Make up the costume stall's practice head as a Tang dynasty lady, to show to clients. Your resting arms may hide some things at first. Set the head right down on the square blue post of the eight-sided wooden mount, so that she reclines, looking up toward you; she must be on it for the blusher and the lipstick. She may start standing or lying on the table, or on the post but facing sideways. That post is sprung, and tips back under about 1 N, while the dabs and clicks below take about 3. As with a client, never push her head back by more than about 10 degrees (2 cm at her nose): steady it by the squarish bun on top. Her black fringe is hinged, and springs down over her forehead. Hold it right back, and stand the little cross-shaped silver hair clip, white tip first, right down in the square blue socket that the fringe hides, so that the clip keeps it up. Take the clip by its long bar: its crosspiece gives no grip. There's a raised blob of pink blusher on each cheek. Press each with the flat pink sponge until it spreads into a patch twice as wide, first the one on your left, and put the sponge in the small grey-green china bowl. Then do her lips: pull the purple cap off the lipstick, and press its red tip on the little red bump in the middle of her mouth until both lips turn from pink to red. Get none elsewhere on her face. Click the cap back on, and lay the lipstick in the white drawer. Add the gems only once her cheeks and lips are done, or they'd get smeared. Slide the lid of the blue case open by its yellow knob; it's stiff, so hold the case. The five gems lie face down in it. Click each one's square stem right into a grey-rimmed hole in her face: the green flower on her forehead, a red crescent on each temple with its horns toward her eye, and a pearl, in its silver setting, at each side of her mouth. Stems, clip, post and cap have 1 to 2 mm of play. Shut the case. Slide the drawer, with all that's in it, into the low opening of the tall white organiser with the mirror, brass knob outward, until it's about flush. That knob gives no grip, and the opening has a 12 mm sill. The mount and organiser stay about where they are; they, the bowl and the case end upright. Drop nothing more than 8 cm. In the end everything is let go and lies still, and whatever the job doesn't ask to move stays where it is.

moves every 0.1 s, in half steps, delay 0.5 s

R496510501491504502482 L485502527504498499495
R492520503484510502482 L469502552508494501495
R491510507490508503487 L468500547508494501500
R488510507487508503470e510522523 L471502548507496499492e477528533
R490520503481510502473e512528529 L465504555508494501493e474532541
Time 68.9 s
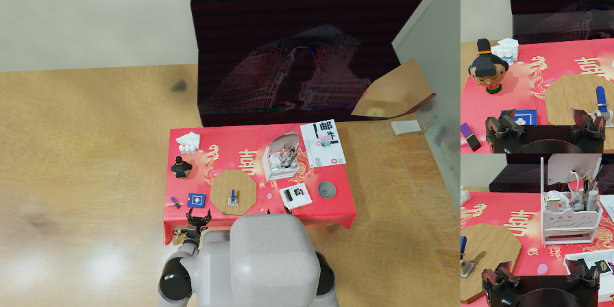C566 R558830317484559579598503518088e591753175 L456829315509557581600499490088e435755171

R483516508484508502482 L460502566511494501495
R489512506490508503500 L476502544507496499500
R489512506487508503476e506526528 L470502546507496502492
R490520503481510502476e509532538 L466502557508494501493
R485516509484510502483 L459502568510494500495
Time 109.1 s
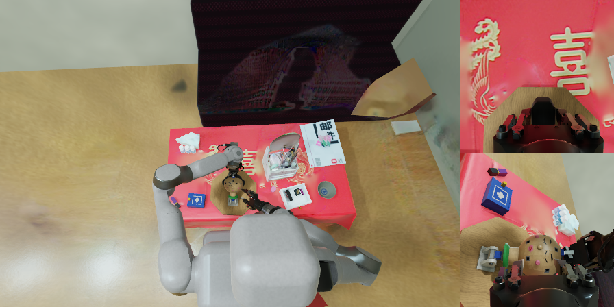C566 R512821334442556560507431572050e628760237 L501839374502599515600499496038e433727317

R521524488498526527500
R527526492497528525500
R529522495497528525500
R532524498497528525500
R534522501497528525500
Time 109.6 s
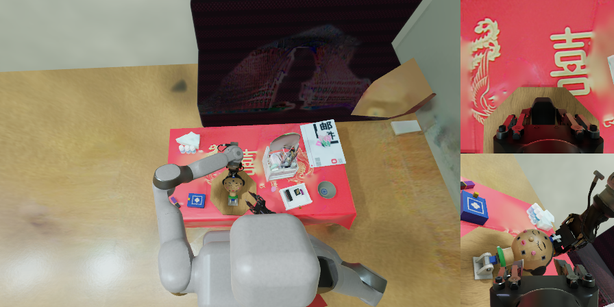C566 R519824329444540572540437566050e626758222 L501839374502599515600499496038e433727317

R537520502497528525500
R539518505498528524500
R541520507497528522500
R542522508496530524500
R543522510496530524500
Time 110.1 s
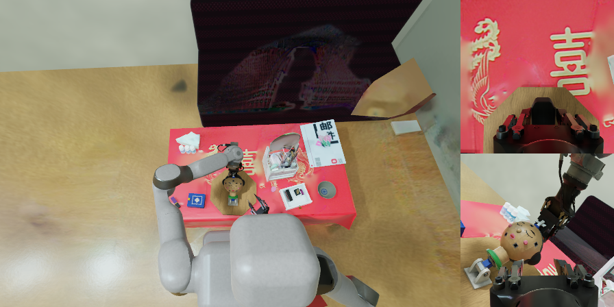C566 R526828329456529585569452553050e618763211 L501839374502599515600499496038e433727317

R541526511494530522500
R543530512493530521500
R541534516492530519500
R542540518488532517500
R540542522487532515500
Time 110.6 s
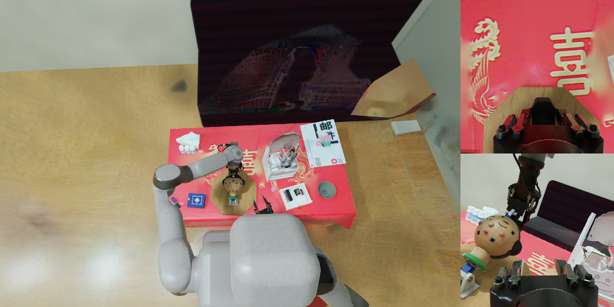C566 R538833332476524594591473530050e607768204 L501839374502599515600499496038e433727317

R538546523485532514500
R540552525483532514500
R538556526481530512500
R536556527482528509500
R530550525483526508500
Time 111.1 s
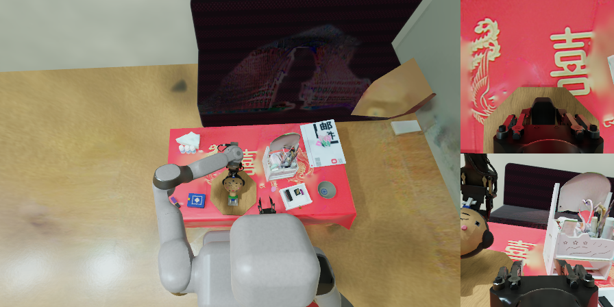C566 R547842335496530595599490507050e596773202 L501839374502599515600499496038e433727317

R521534517486518505500e493518536
R517528515488514504500e508514537
R514526515490512503500
R509524511492510503500
R511520507494508502500e505508526
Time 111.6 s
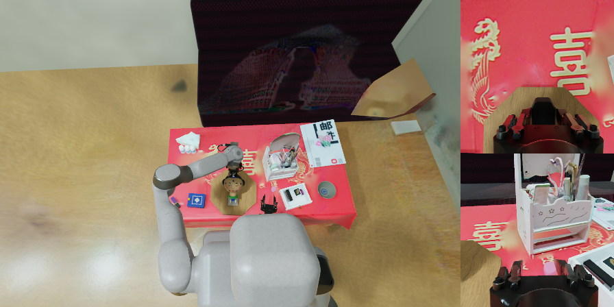C566 R557856341517546587598499481050e585780206 L501839374502599515600499496038e433727317

R511516507494508502500e515506529
R505508509
R503510508497504502500
R506514505496506501500
R508510507496506501500e512504526
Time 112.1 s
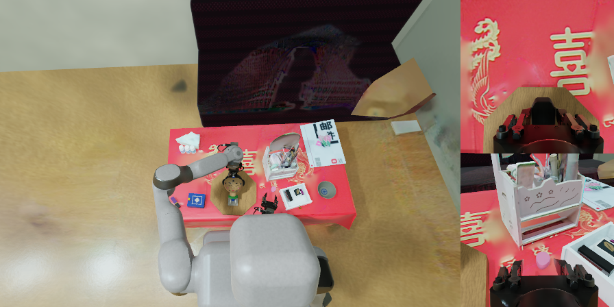C566 R561863344525554580595501470050e582783213 L501839374502599515600499496038e433727317

R506510505497506502500e519502528
R502502506
hold
hold
hold
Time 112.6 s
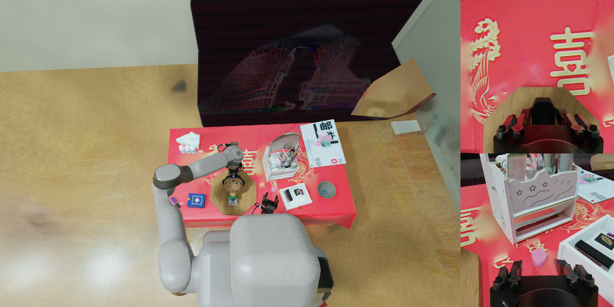C566 R562867345528558577594501465050e583784217 L501839374502599515600499496038e433727317

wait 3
R505512516
R512524531
R514526537
R516524533e509506541
R510518523e514502535
R507510515
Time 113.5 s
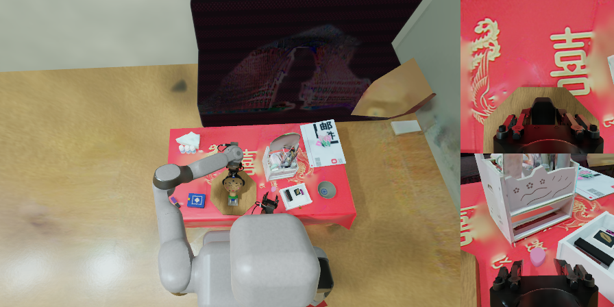C566 R563868347529558576593501464050e585785221 L501839374502599515600499496038e433727317

R501508507
R501504504
R500502503500498500468
R498500501500498500468e509498508
R498500501500500500478e509498508
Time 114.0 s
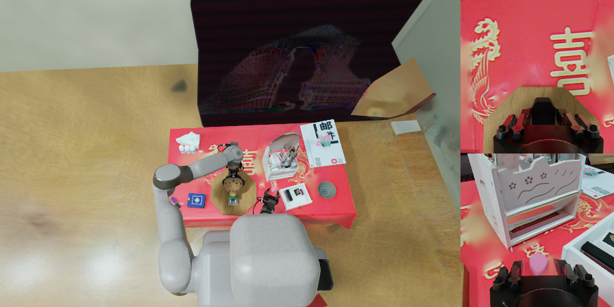C566 R566873354529558576593501464050e586786229 L501839374502599515600499496038e433727317

R498498501500500500494
R498500501500500500495
R500500500500500500495
R497478500500500500505
R497454500
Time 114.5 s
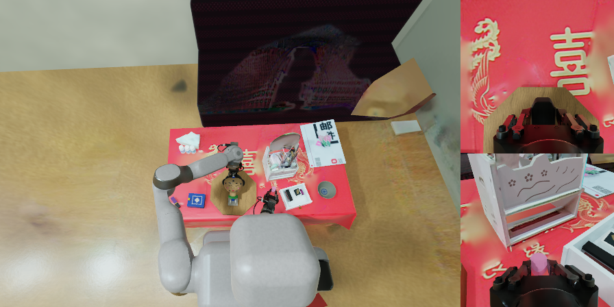C566 R566873354529558576593501464024e587786230 L501839374502599515600499496038e433727317

R496452501
R498460501
R500480500
R500494500
hold
hold
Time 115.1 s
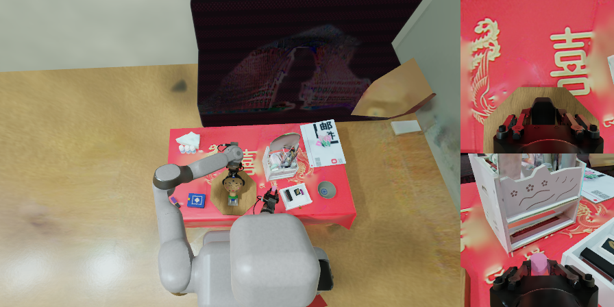C566 R566867354529558576593501464024e589785229 L501839374502599515600499496038e433727317

R488492497505490496500
R475482494510482490500
R461476489515474486500
R451474490517470486500
R453474488516468485500
R453474488516468485500
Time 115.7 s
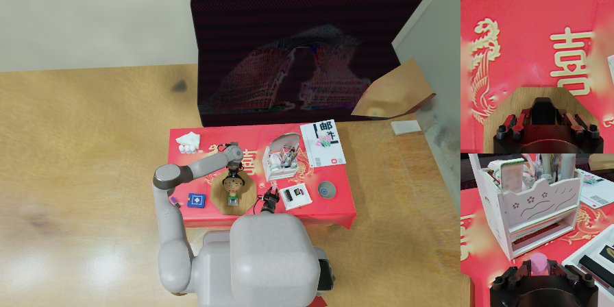C566 R565864355528556578594501466024e591784228 L501839374502599515600499496038e433727317

R455474487516470485500
R452474484515468483500
R451472482515468483500
R454470483515468483500
R450468481514468482500
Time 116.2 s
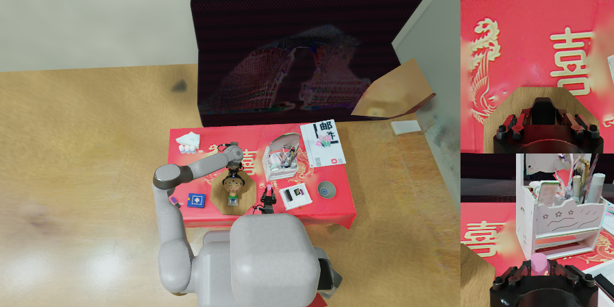C566 R554856353512540591599491491024e598781227 L501839374502599515600499496038e433727317

R451466482514468482500
R447464481511468481500
R448462479510468480500
R444458477508468481500
R444458477507468479500
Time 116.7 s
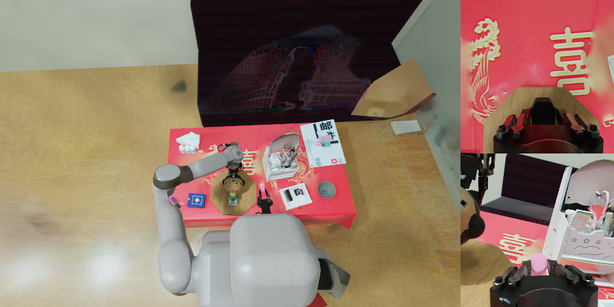C566 R542848349490527596595474517024e606777228 L501839374502599515600499496038e433727317

R442458477506468478500
R440458481506468478500e526480510
R435456482504470476500e521484511
R439456487503474475500
R458468492503484488500
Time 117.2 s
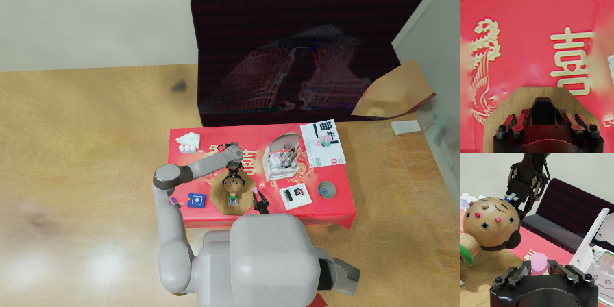C566 R528839342465524591577453542024e616771231 L501839374502599515600499496038e433727317

R455472494502484486500
R443476489499478473500
R436466496501476472500
R440474498498476471500
R450484501497478470500
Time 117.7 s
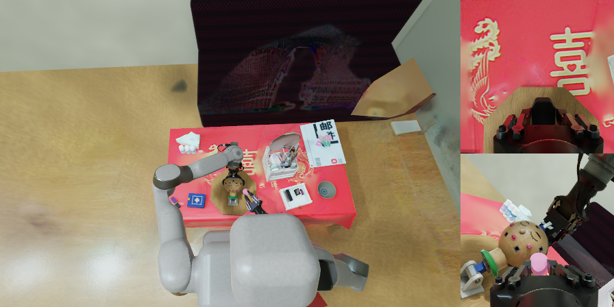C566 R515830339452529583558440555024e621767236 L501839374502599515600499496038e433727317

R452486504497478470500
R455496504495480471500
R458498508497480470500e472514555
R462502507495482468500e466516554
R468502507495484474500
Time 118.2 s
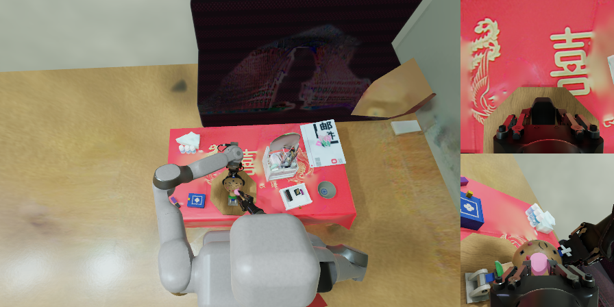C566 R502828337447546571527430566024e621767246 L501839374502599515600499496038e433727317

R476498508498488484500
R483502508499492486500
R485506504498492484500e471516515
R484502505498492484500e469522506
R485504504497494487500
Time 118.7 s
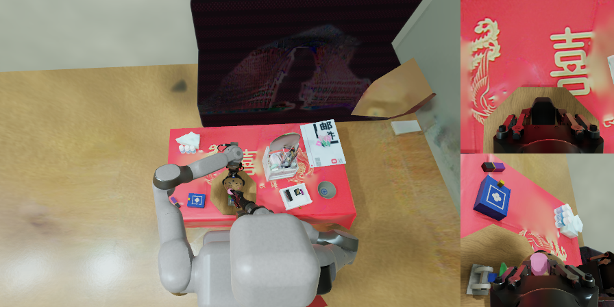C566 R493830338451565558494431572024e615769260 L501839374502599515600499496038e433727317

R489502506498496491500
R491502505498496491500
R490504503499494488500e472520496
R492500503499496493500e480518490
hold
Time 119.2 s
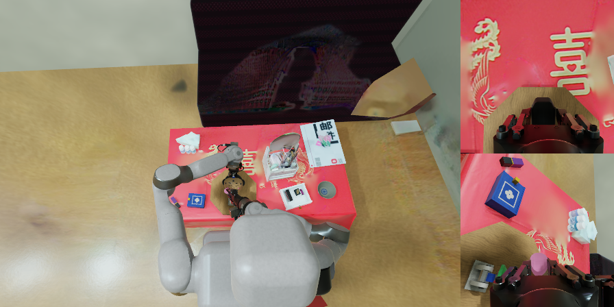C566 R490831339456572553480434573024e609772267 L501839374502599515600499496038e433727317

hold
hold
hold
hold
hold
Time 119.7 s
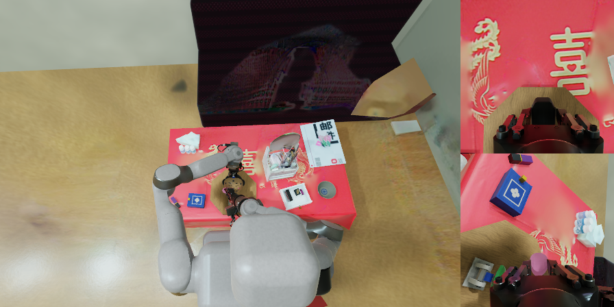C566 R488832339459576551473437572024e605774268 L501839374502599515600499496038e433727317

R506508511
R512516519501502502500
R516516521e493518465
R514516512e488522459
R510512510
R510512513
R507508509e492510483
R506504505e492510483
R505502504
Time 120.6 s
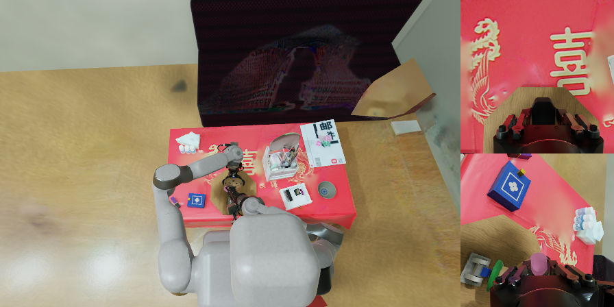C566 R490834343459575552474436572024e604776265 L501839374502599515600499496038e433727317

R505502504
R505502504
R505502504
R491486485502498499500
R477470464502496499500
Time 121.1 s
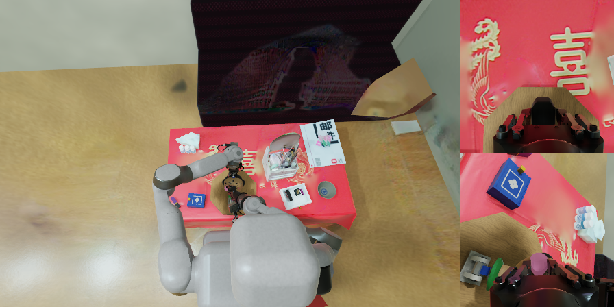C566 R491835344459575552474436572024e602778261 L501839374502599515600499496038e433727317

R472472464504478502500e502504480
R475480474507464502500e518494484
R493492485508464501500
R492492486508462501500
R493494488510462500500
R492496486510462500500
R495498484507462499500
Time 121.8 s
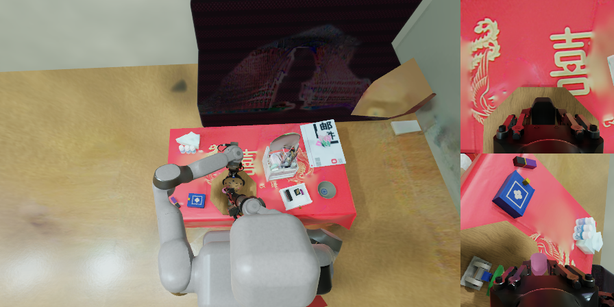C566 R488832338453574548464434566024e604777260 L501839374502599515600499496038e433727317

R497498487507462499500
R500498487508462497500
R502500486508462497500
R505500486508462497500
R510504487506462495500
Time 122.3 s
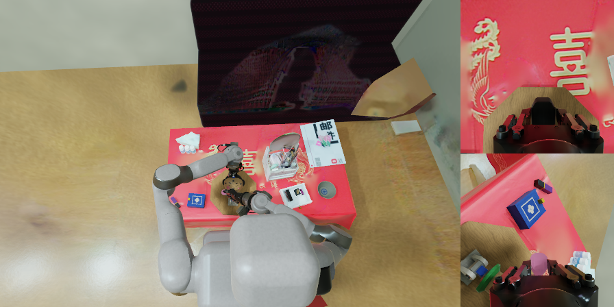C566 R486831335438570534444430544024e611771264 L501839374502599515600499496038e433727317

R513504490505464494500
R515504491507464492500
R521506491505462491500
R525508490504462489500
R538506501506466485500
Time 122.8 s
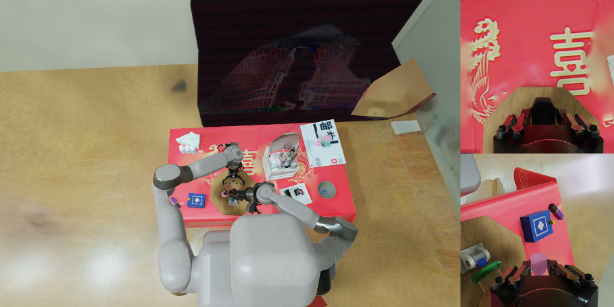C566 R487831332431571516431429517024e615765272 L501839374502599515600499496038e433727317

R545504503504466482500e505444562
R548500513501476482500e508436565
R546498520499486483500
R537500512497492487500
R529500508499492488500
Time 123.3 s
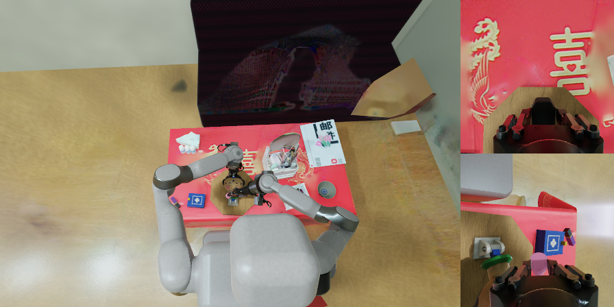C566 R494833330436577497424436490024e616757282 L501839374502599515600499496038e433727317

R525500506498494491500e502446539
R514498502498494494500
R515500503501496494500
R512500499499496496500
R510500497498496494500e498458527
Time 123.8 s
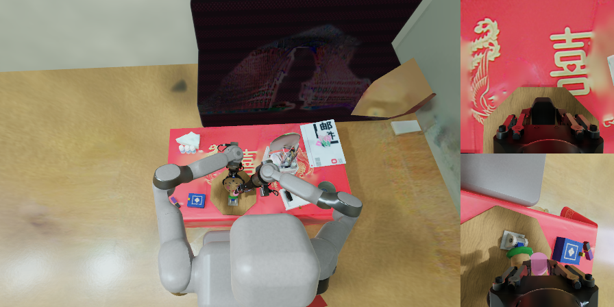C566 R505833335448585489418447479024e616746294 L501839374502599515600499496038e433727317

R513500500498496494500e496456528
R512498503
R507500499
R502502493e495478514
R501502492e495478514
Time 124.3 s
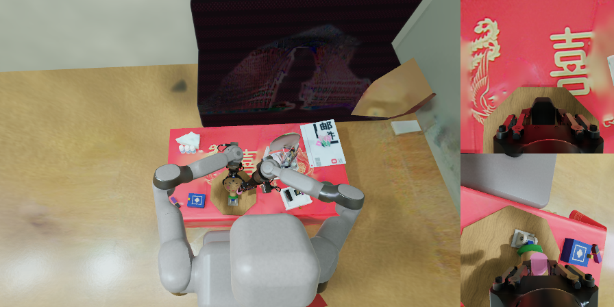C566 R509832336453587487416451478024e616737300 L501839374502599515600499496038e433727317

R501500494
R497500492
R495500491
R497500492
R495500494
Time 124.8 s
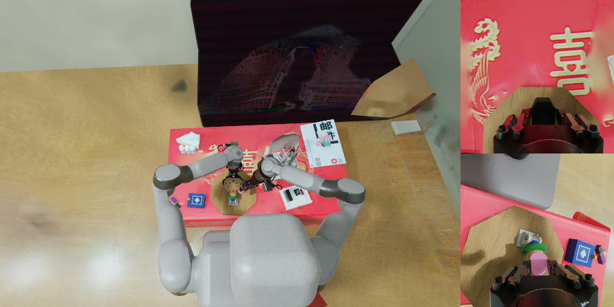C566 R511832338454588487415453477024e616731303 L501839374502599515600499496038e433727317

R496500495
R496500495
R496500495
R498500494
R498500494
R498500497
hold
R498500497
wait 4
R493506508
R486514518501502502500
R488516520e480486523
R492514516e480474526
R498510517
R497512515
R499508511
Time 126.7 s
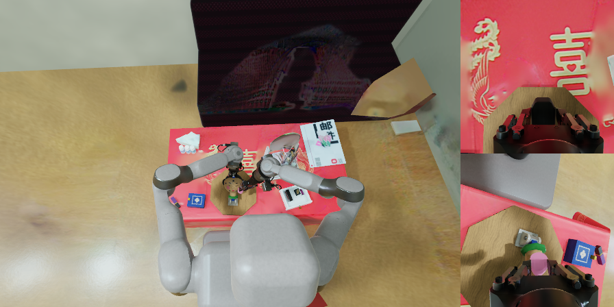C566 R509833338454588487416452477024e614730305 L501839374502599515600499496038e433727317

R502504506e493486511
R502502506e495486509
R502500506
R502500506
R502500506
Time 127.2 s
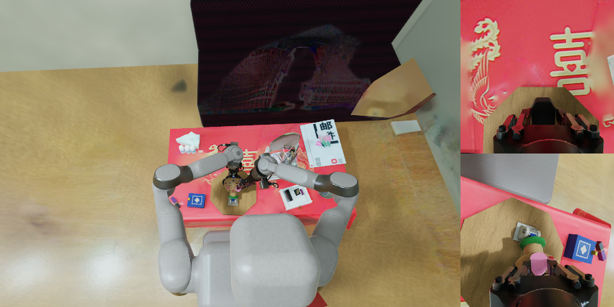C566 R507836341453587487416452477024e610728309 L501839374502599515600499496038e433727317

R517488489
R534476471503500498500
R554484475506494495500 L500500500500500500514
R563498487509490493500e529458488 L500500500500500500514
R573506496510490490500e525452490 L498500501500500500510
R544504498505494494500
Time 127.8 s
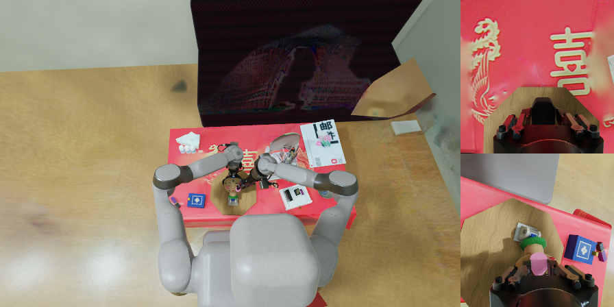C566 R508835341454588488415452477024e611725309 L501839374502599515600499496038e433727317

R544506498506494495500
R560510499509490493500
R576512499510490490500e520460490
R546506497505494494500e504458505
R550504502507492492500 L500480503
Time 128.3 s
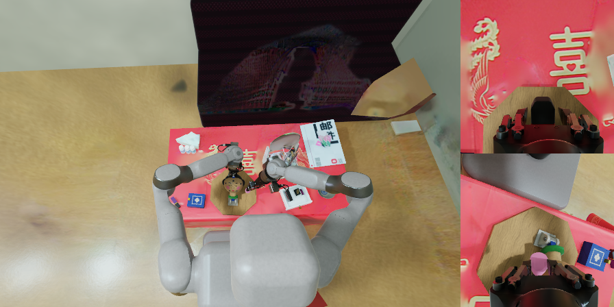C566 R522834339459591492414459470024e619717305 L501839374502599514600499496051e433727317

R561508503508488491500 L500460503
R574512501508488491500 L501446507
R547508499505494494500e504468499 L501462504
R549508498504492492500e498462504 L492456499503500500485
R561508503507486489500 L481442492504498499485
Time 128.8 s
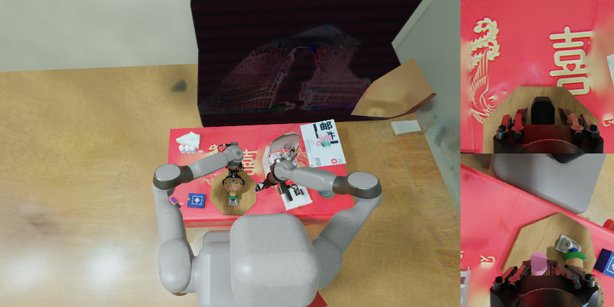C566 R536836340466594497415467460024e623711303 L501839373502599514600499496051e432726317

R574512504507488489500 L476428496505496496489e448480482
R550508499504492495500 L486452495e466494486
R551506501502490493500e495470504 L480462488503496498500
R565508505504486489500e492462509 L466460476506494501500
R579510510507486487500 L454450477507492499500
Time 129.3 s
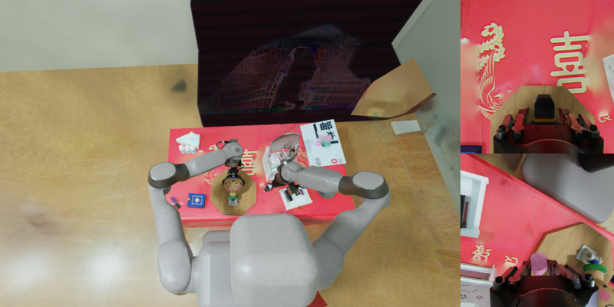C566 R553839341474597501417478448024e625704301 L498825373502599516600499497037e426721316

R551508504504492492500 L476464483506498498500
R550508502501490492500 L466484479507494499500
R562510505503484490500e487474510 L451496467508488501500
R578512505503486488500e486470511 L438502459508488504500e443512456
R554506504501490492500 L463504468504494502500e464514470
